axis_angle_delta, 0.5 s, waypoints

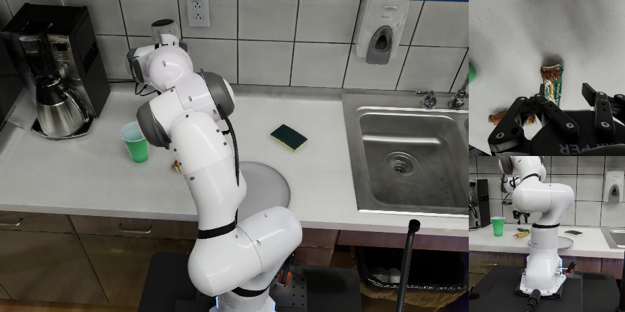R 661 269 59, -7 -11 -99, 83 -55 0, 66. Camera -498 -28 1121, 68 7 -73, 10 -100 0

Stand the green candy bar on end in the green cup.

position: -0.9 1.2 2.1; rotation: -0.79 0.43 0.43 1.3; gripper: 6.6
